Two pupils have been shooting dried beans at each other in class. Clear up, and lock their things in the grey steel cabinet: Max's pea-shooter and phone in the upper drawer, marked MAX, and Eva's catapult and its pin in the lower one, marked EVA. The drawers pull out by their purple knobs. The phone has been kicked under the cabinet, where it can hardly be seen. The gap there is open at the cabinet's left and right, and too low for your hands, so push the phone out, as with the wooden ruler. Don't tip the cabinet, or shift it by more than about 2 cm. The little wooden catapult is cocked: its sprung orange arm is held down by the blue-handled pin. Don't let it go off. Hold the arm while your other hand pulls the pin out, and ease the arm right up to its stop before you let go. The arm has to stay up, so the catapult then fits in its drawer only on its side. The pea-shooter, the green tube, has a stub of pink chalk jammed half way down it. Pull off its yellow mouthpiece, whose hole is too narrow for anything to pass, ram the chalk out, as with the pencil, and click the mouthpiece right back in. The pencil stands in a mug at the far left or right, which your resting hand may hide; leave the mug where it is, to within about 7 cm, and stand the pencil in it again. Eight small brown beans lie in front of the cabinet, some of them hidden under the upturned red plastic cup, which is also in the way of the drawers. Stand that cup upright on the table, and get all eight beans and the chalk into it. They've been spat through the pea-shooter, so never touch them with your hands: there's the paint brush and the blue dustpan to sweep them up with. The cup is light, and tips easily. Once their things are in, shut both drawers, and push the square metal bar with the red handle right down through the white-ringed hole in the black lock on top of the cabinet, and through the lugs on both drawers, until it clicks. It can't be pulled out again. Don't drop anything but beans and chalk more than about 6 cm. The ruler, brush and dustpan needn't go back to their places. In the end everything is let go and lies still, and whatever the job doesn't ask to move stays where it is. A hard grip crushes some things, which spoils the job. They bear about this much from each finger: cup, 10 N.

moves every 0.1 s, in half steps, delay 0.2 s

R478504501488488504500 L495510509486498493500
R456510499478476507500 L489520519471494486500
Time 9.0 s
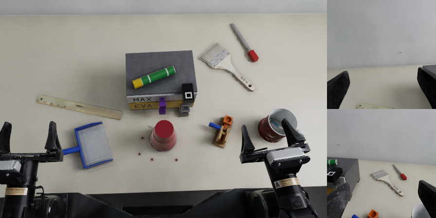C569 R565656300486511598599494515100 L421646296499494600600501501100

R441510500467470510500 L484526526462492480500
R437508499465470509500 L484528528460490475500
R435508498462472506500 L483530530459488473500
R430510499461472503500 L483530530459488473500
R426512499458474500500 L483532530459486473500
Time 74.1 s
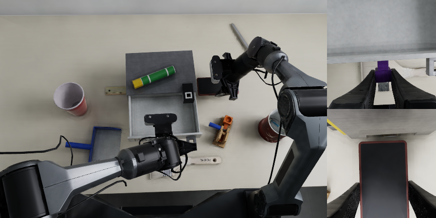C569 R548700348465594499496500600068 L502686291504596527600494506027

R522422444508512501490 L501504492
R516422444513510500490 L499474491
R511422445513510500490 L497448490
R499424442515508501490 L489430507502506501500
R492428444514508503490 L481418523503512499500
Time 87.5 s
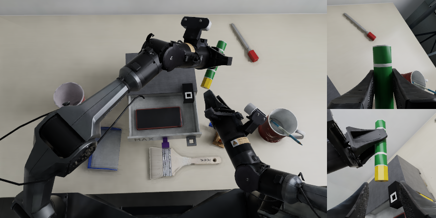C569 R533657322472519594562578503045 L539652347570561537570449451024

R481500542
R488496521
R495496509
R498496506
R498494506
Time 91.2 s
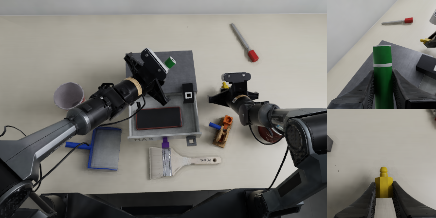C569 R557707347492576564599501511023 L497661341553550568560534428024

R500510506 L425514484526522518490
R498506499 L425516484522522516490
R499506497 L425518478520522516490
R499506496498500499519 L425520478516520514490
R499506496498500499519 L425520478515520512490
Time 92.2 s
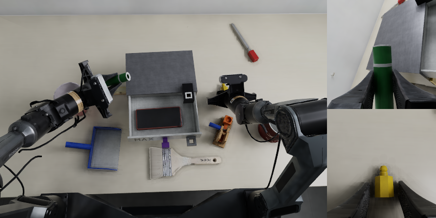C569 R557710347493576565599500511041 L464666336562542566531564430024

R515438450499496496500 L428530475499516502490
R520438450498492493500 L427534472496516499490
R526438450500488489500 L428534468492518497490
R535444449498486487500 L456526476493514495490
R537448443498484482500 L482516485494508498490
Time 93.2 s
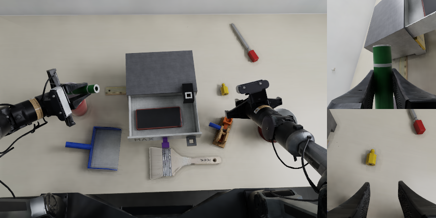C569 R568688328496578563596485525041 L445671330571541558521566428024

R547478427486482467500 L503506499
R549478426486484467494 L501504498
R549478426485482465494
R547478427483484464500
R547478427483484464500
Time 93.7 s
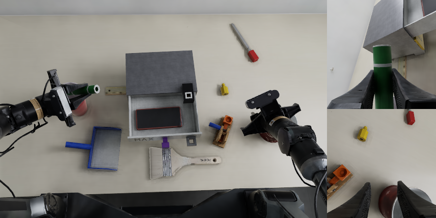C569 R577681315506582557587467538036 L445671330571541557521565427024

R549478428482486466500
R551474429482486466500
R534482453487492476500
R532480458486494478500
R530478462488496479500
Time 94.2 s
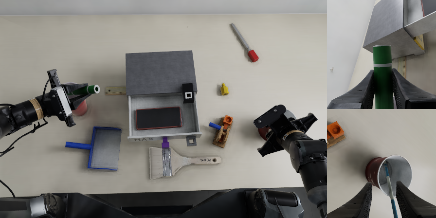C569 R586677301519586548573455552036 L445671330571541557521565427024

R530476462488494479500
R523482472491496484500
R519484477492496487500
R518484479493498489500
R518484479493498489500
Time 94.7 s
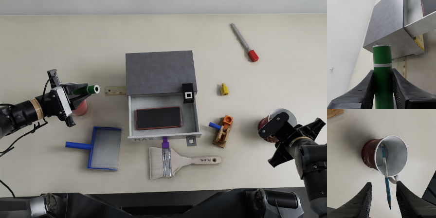C569 R590675296527587542566452557036 L445671330571541557521565427024

R517484481493498489500
R515486482495498490500
R515486482494500492500
R515486482494500492500
R514486486494500492500
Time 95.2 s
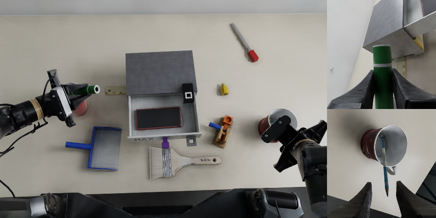C569 R593673292532587538562451561036 L445671330571541557521565427024

R510490489498500493500
R506490494
R503492497
R503494497
R503494497
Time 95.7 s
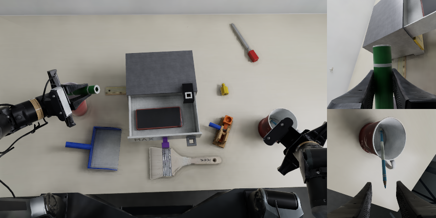C569 R595672290534586537560450562036 L445671330571541557521565427024

R501494498
R501496498
hold
hold
hold
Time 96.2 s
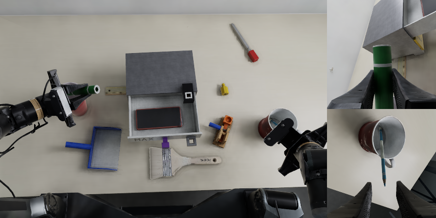C569 R595671290535586537560449561036 L445671330571541557521565427024

hold
R507516509500494500500
R513534517502490501500
R516548527502486501500
R513560528501486503500
R512556526501492503500
R511552523
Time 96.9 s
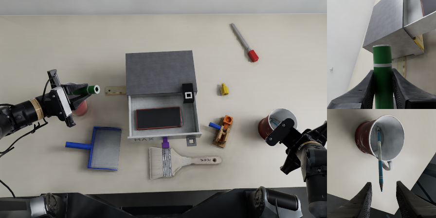C569 R598676293534585540556448564036 L445671330571541557521565427024

R505536515
R502522507
R500512500
R499512497
R499512497499500502464
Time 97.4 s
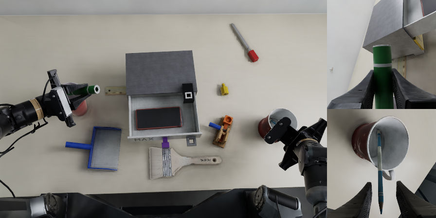C569 R599681296533585542555447565036 L445671330571541557521565427024

R499512497499500502464
R499510497499500502481
R498506499499500502495
R498506499499500502495
R498506499499500502495
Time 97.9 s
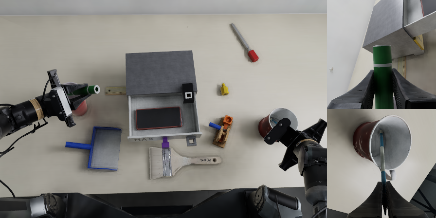C569 R600682296533585542555447565006 L445671330571541557521565427024

R499478491
R500450483
R500428477
R502414475
R503408480
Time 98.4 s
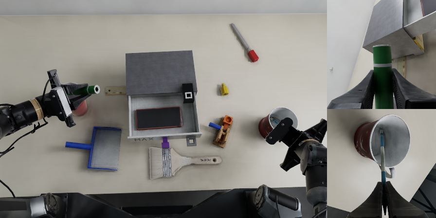C569 R600678294531586540557450565006 L445671330571541557521565427024

R504408478
R491412482503494499495
R479414486504490499495
R455432501511480504495
R436450513515474505495
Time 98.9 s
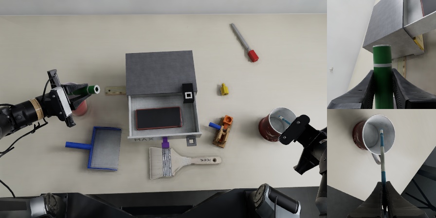C569 R599662291530586541555449566006 L445671330571541557521565427024

R420462523516466508495
R417466524518466510495
R417466524514466514495
R417464524512466515495
R417464524509468516495
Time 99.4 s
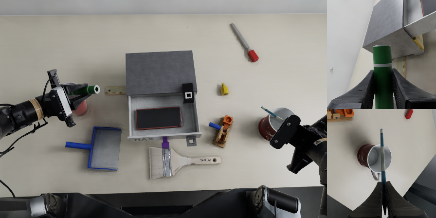C569 R587656295517583553545445571006 L445671330571541557521565427024

R417464524505468517495
R418468522500470517495
R418468522498472516495
R416470521494474517495
R418472522492476516495
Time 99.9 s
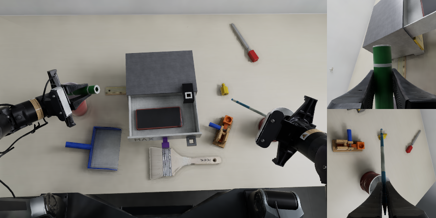C569 R570651301495581558533447578006 L445671330571541557521565427024

R419474520490478516495
R419476520490478516495
R417478519488480517495
R416478521488480517495
R416480521488480517495
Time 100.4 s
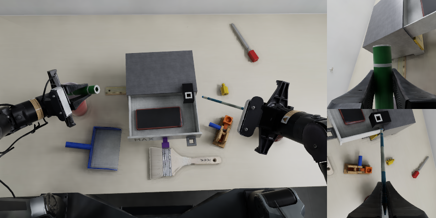C569 R554648306477584550525456586006 L445671330571541557521565427024

R417480519486482514495
R417482519486482514495
R417484519485484514495
R417484519485484514495
R416484517485484514495
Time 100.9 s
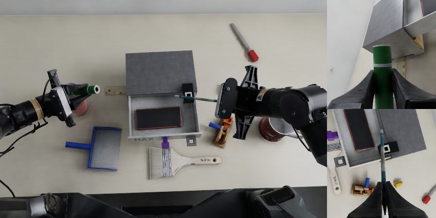C569 R535648313462586534517470594006 L445671330571541557521565427024

R416486517485486512495
R417486518485488512495
R417488518487490512495
R418488516487492512495
R416486515487492512495
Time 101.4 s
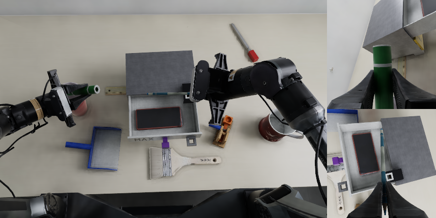C569 R520648318454586522512481597006 L445671330571541557521565427024

R417484518489492513495
R444482510492494510495
R449484505495494509495
R452482504495494509495
R452484504495494509495
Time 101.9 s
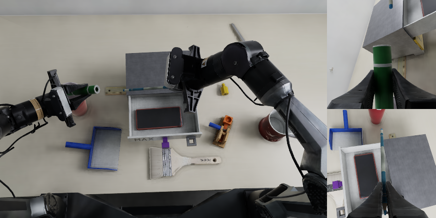C569 R505650323447584513509490599006 L445671330571541557521565427024

R461482501495496507495
R467486497498496506495
R470486494
R472486494
R473484497
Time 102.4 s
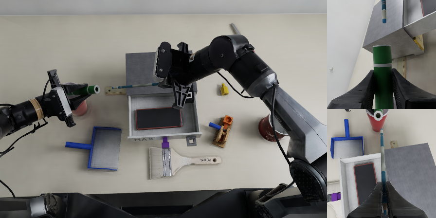C569 R498651324444583509509495599006 L445671330571541557521565427024

R475484500
R476484502
R476484502
R482482502
R487482502
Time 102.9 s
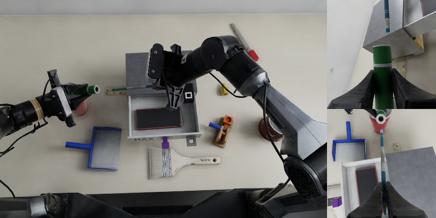C569 R494652324444582508508496600006 L445671330571541557521565427024

R491480501505498504495
R494480500
R494480500
R494478500
R494480498
R497486497
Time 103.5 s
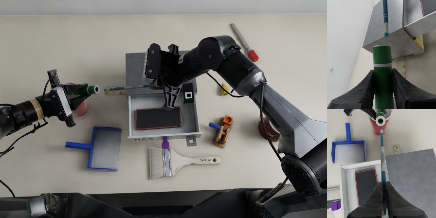C569 R493652325444582509508495600006 L445671330571541557521565427024

R499492496
R501492498
R501494498
R501496498
hold
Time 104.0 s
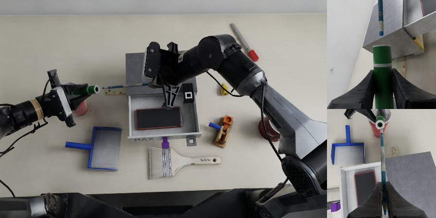C569 R492650325443581510508494599006 L445671330571541557521565427024

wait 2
R490500492499502497495
R480500484499504496495
R483500488
R493504495
R499504504
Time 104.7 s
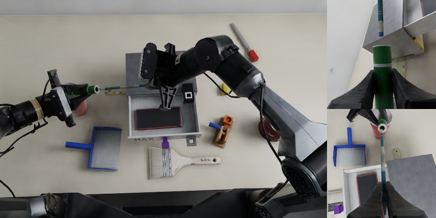C569 R489649322443582509508495600006 L445671330571541557521565427024

R504504508
R504502508
R495506509
R487510508
R482512509
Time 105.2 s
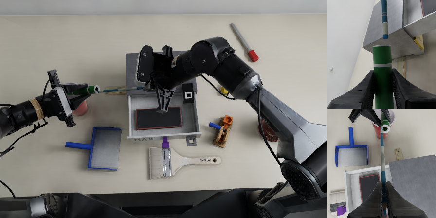C569 R489649322444582509508494599006 L445671330571541557521565427024

R480516508
R483516507
R482514509
R480516508
R480516508
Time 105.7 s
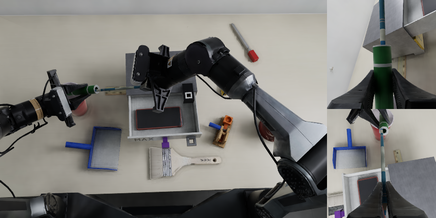C569 R487650323444582511509493599006 L444672330570542558521565427024

R483516507 L504496499
R485514505 L507494498
R486512504 L509494499
R486512504 L509494499
R486512504 L507494498
R488512504 L508494496
R488512504 L507494498
R488512504 L507494498
R497508503 L507494498
R503504503 L507494498
R509502503 L507494498
R514500503 L507494498
R515500499 L505496498
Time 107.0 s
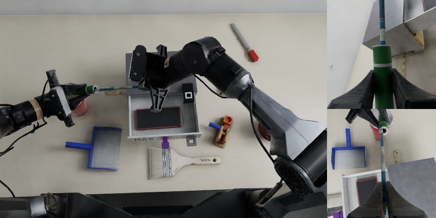C569 R486650323445583511509493599006 L443672331570542558522564427024

R517500500
R515500499
R510504501 L495502502
R506506500 L492504504
R504504499 L487508506499494504490
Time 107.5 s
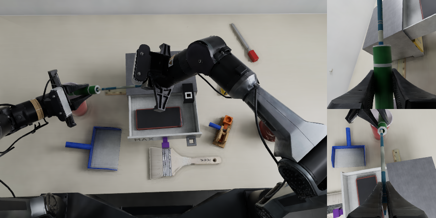C569 R488649323445582511508492599006 L446671330573540556521565427024

R504504499 L485508507499494504490
R504504499 L485508507501494504490
R504504499 L487508506499494504490
R504504499 L490508505499496504490
R504504499 L490506503
R504502499 L495502502
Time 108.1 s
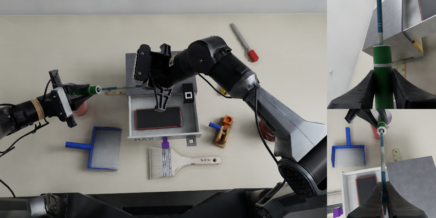C569 R488649323444582511509493599006 L446671330572541556521565427024

R504504499
R503502499
hold
hold
hold
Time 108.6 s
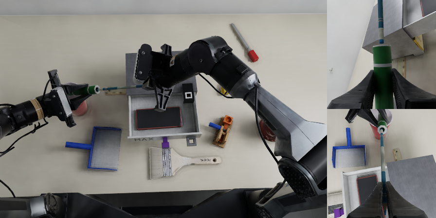C569 R489650323444582510509494599006 L445671330571541557521565427024

R504500501
R506502502
R506502502
hold
R493500502
R487502502
R482504502
R477506505
R475508506
R475506506
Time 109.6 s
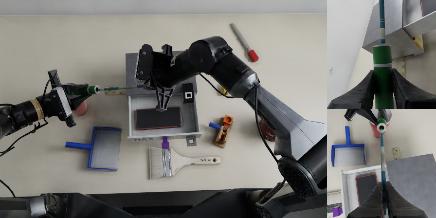C569 R489651324445583510509494599006 L445672330571541557521565427024

R476504507
R483504505
R488500504
R492500506
R492500506
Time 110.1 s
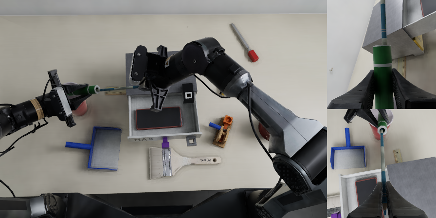C569 R486652324444582510509494599006 L445672330571541557521565427024

R492500506
R492498506
R494498504
R497500503
hold
R484506503
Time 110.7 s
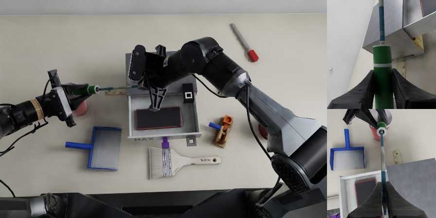C569 R485652324444582510509494599006 L445671330571541557521565427024

R469514504
R460518505
R456520506
R458520506
R457520508
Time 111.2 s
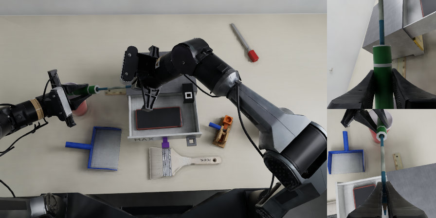C569 R479655325444583510509494599006 L445671330571541557521565427024

R457520508
R451524506 L508496496
R450524504 L512494496
R456522504 L513494494
R467516503
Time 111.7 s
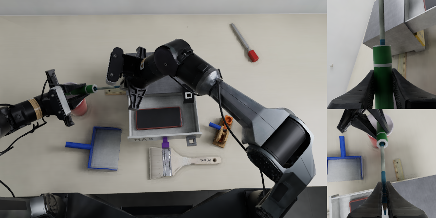C569 R470659327445583511509493599006 L444672331571541557522565427024

R480510503
R484508503
R484508503 L496502501
R482510502
R484510503 L496502501
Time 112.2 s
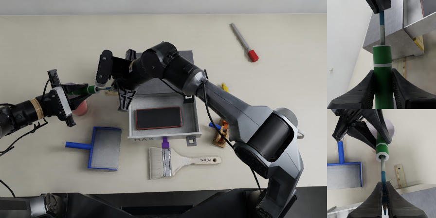C569 R465662327445583511509493599006 L445671330572541557521565427024

R486508504 L496502501
R489506502 L496502501
R495504502 L496502501
hold
hold
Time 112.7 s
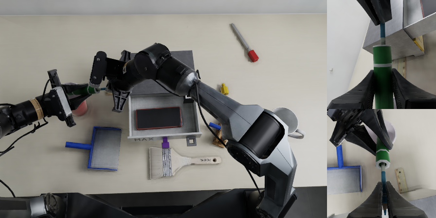C569 R462663327444582511509493599006 L445671330572540557521565427024

hold
R527490495
R554478491
R574468488
R584462489
R585462488
